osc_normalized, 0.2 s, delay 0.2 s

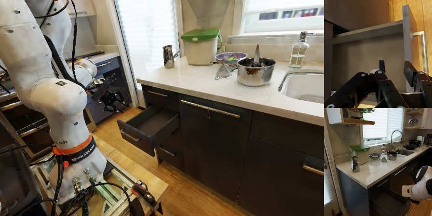R 315 159 -61, 42 -47 -78, -87 4 -49, 31. Camera -94 -567 377, 61 61 -51, 65 -75 -14

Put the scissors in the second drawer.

[0.196, -0.235, 0.203, -0.052, 0.031, -0.051, 0.03]
